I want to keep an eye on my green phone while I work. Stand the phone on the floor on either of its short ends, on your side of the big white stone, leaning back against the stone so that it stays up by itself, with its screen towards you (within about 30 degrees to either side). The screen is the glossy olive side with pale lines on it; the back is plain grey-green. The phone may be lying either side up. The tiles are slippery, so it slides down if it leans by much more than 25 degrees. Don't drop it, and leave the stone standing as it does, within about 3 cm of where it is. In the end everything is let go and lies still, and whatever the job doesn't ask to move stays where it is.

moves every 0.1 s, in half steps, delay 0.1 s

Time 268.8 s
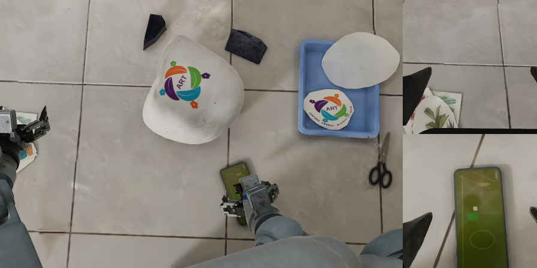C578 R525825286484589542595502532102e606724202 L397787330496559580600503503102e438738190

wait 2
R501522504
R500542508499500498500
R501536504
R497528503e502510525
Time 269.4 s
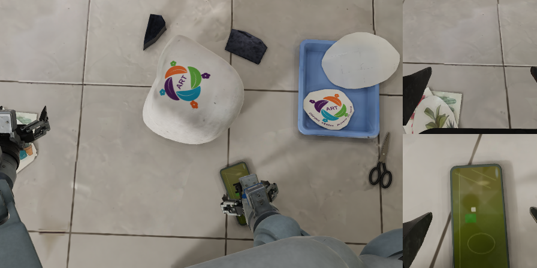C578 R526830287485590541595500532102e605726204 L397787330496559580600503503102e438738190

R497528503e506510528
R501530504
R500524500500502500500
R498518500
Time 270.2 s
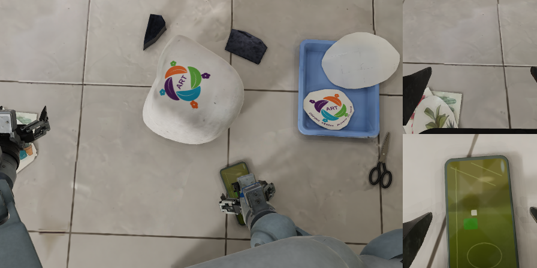C578 R525838288485590542595501531102e605729210 L397787330496559580600503503102e438738190

R500512500
R496506499500498500460
R496500499500498500460
R496500499500500500468
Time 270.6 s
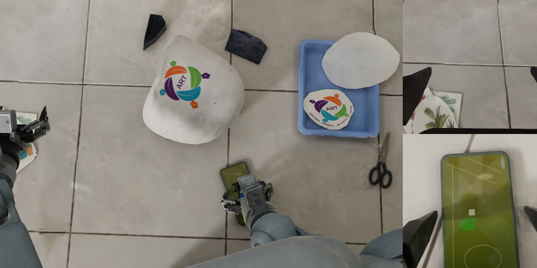C578 R525840288486590542595500532073e605729211 L397787330496559580600503503102e438738190

R498500500500500500487
R498500500500500500487
R498500500500500500487
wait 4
R500474502502496500490
R497450503504490501490
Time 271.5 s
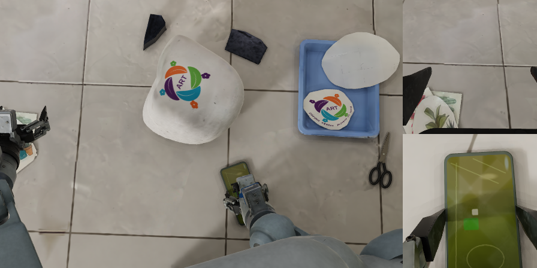C578 R525839288485590541594500533074e606729211 L397787330496559580600503503102e438738190

R497448505509478496490
R495460503510468492490
R494474501508464492490
R492476506510462492490e549484563
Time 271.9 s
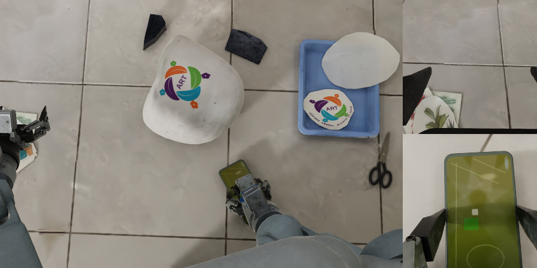C578 R525831288482588543587494548074e613726215 L397787330496559580600503503102e438738190

R493478504511462490490e546484566
R493480503511462490490
R491482502510464492490
R495484503512464493490
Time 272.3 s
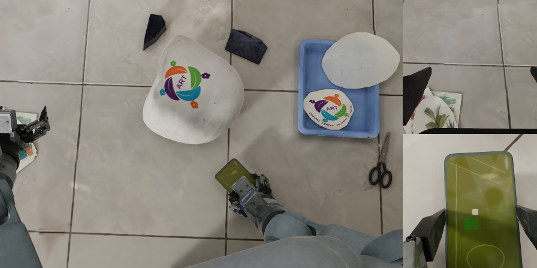C578 R524828288476587544571484569074e621722226 L397787330496559580600503503102e438738190

R495484503513464491490
R494486501513464491490
R493484503513464491490
R495484503513464491490e521478558
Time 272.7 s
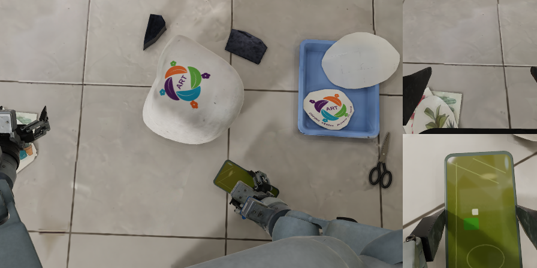C578 R524825288470584545546472584074e627718237 L397787330496559580600503503102e438738190

R495484503513466491490e520478556
R493484503513464491490
R494484501514464491490
R495484505514466491490
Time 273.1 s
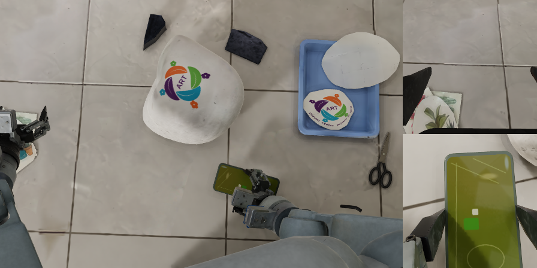C578 R523823288465582545521460589074e630714247 L397787330496559580600503503102e438738190

R496486501514466491490
R495484503516466492490
R496484501515466489490
R493482503515468489490
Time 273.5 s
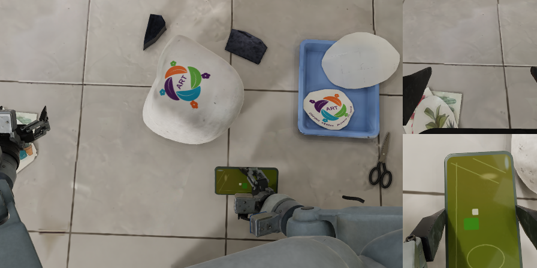C578 R523821288460580544495450586074e632711254 L397787330496559580600503503102e438738190

R493482504517468490490
R495484503519468490490e507486514
R495484503519468490490e508486508
R495484503517470490490
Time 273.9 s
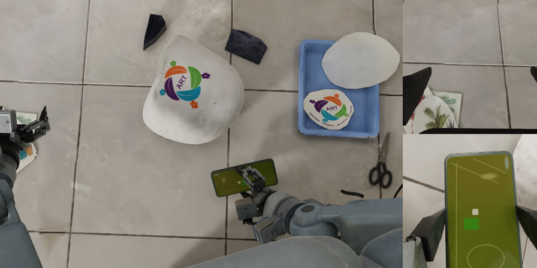C578 R522818289456578545471440575074e633708259 L397787330496559580600503503102e438738190

R495484503517470490490
R493482504519470488490
R493482504522470487490
R491482504521470489490e504496499
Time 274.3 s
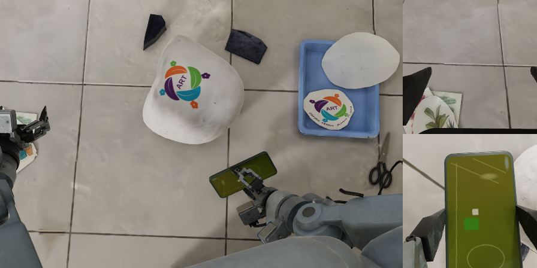C578 R522816290453576545453435559074e633706262 L397787330496559580600503503102e438738190

R492482506522472487490e504498491
R494484507522476487490
R490482506524476485490
R488484505525476483490
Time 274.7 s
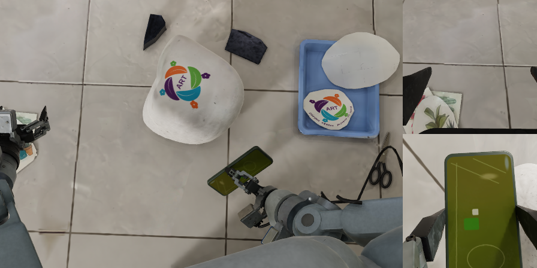C578 R521813291451573549433433533074e633706263 L397787330496559580600503503102e438738190

R484484506522478485490e495512488
R482484508523478483490e495516478
R486488509523482481490
R481488510525482481490
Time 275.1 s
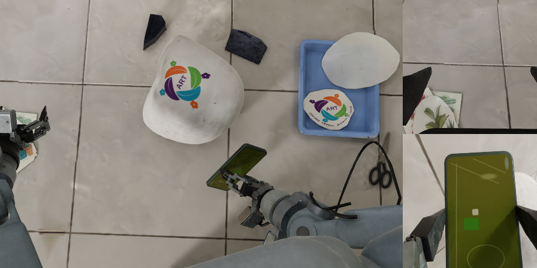C578 R519811293453571553422439512074e632708262 L397787330496559580600503503102e438738190

R479490509525484479490
R479494509524486477490e477536476
R479500509523486475490e473542467
R485504511521490474490
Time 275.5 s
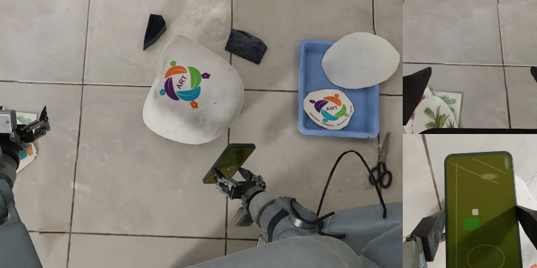C578 R515809296457567560413452491074e627714262 L397787330496559580600503503102e438738190

R485508513521492472490
R483508512521492470490
R481512512520492470490e449546488
R483516512518492469490e447544488
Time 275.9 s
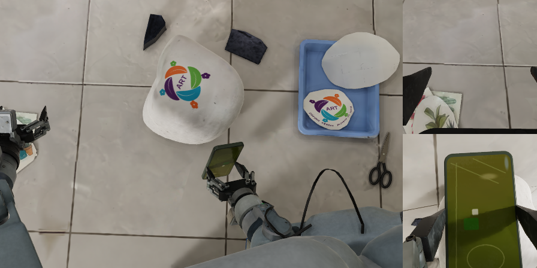C578 R513810299467565568406475479074e618723260 L397787330496559580600503503102e438738190

R492512506509498481490
R494514507504500491490
R495514511504498491490
R494512509504498491490
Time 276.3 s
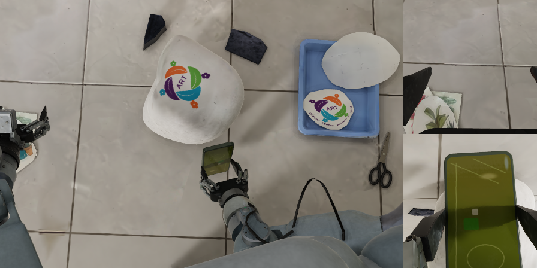C578 R511813301474565572404489475074e612728258 L397787330496559580600503503102e438738190

R494510509504500493490
R494512507504500493490
R496512509504498493490
R496512507504498493490
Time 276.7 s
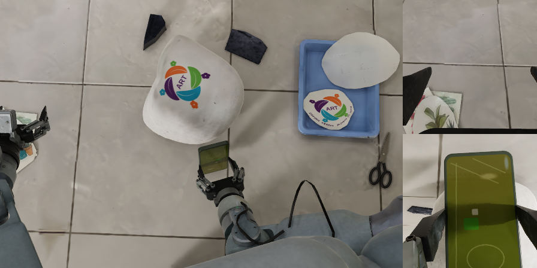C578 R510816302477564573403495474074e608731258 L397787330496559580600503503102e438738190

R497504505e491508486
Re497504485
hold
hold
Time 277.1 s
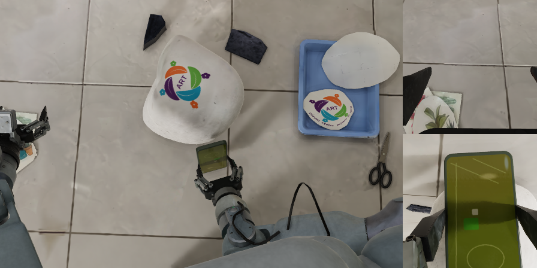C578 R509817303478564574404498474074e606732257 L397787330496559580600503503102e438738190

hold
R498514508
R498528516502500499490
R501522515
R501518515
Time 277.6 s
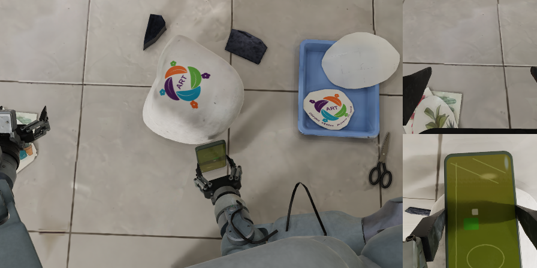C578 R509820304479563574404498474074e605733257 L397787330496559580600503503102e438738190

R497518514
R499518512
R500516510
R500510508
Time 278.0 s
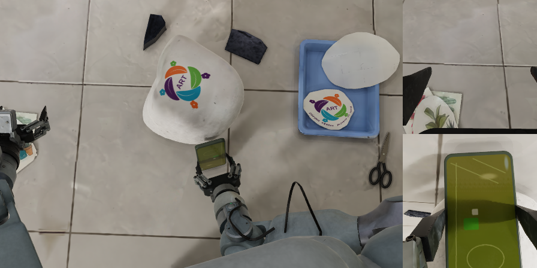C578 R508824306479563574404499473074e603733257 L397787330496559580600503503102e438738190

R500510508
R498512508
R498514508
R501508506
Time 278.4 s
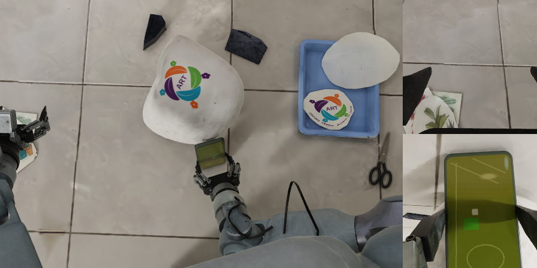C578 R508826307479563575404499473074e602734257 L397787330496559580600503503102e438738190

R501502504
hold
hold
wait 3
R502502500502500500528
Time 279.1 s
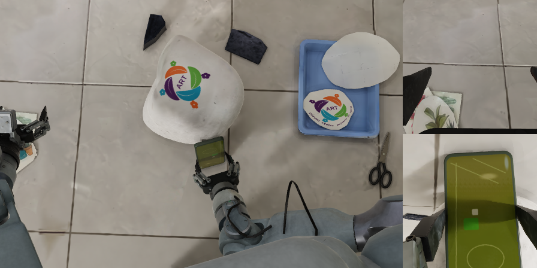C578 R508826307479563575404498474074e602734257 L397787330496559580600503503102e438738190

R504504501502500499528
R506478491500498498522
R508452483500496500507
R513438478494486499500
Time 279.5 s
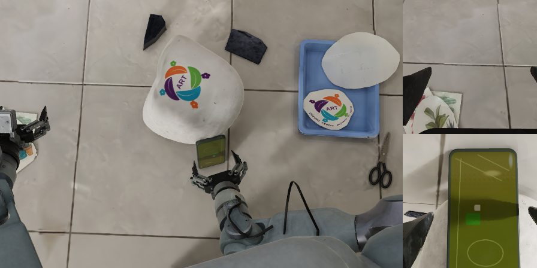C578 R510822307479562575404500473100e605731258 L397787330496559580600503503102e438738190

R519440474486478497500
R524436479484476496500
R525434481484474496500
R532440479486476497500
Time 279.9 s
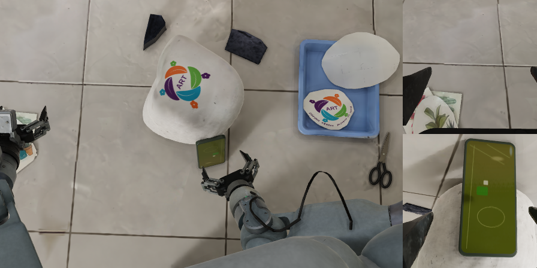C578 R516812303470571563410500457100e618721263 L397787330496559580600503503102e438738190

R537442482488480497500
R520466484494488499500
R501484494
R496498493
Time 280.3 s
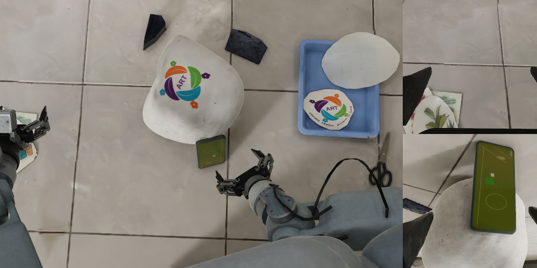C578 R521805301466575557414500449100e627712266 L397787330496559580600503503102e438738190

R497498495
R497498495
hold
hold
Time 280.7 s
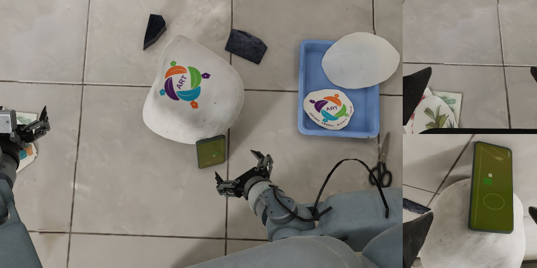C578 R521805301466575557414500449100e627712266 L397787330496559580600503503102e438738190

hold
hold
hold
hold
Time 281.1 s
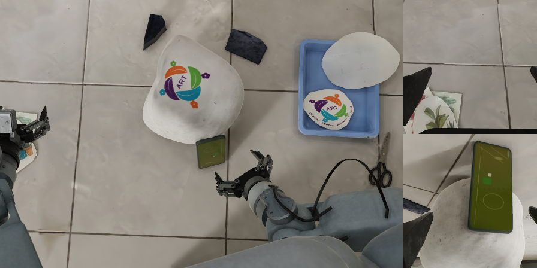C578 R521805300466575557414500449100e627712266 L397787330496559580600503503102e438738190

hold
hold
hold
hold
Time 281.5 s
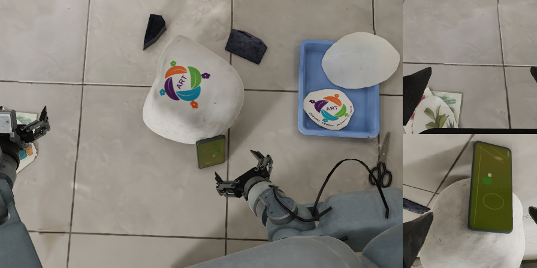C578 R521805300466575557414500449100e627712266 L397787330496559580600503503102e438738190

hold
hold
hold
hold
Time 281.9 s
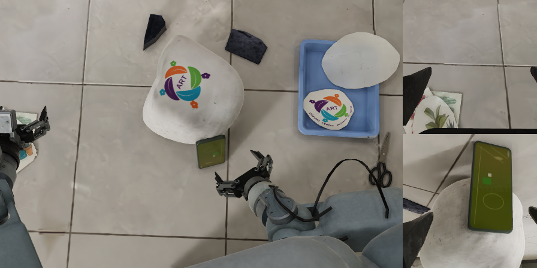C578 R521804300466575557414500449100e627712266 L397787330496559580600503503102e438738190

done
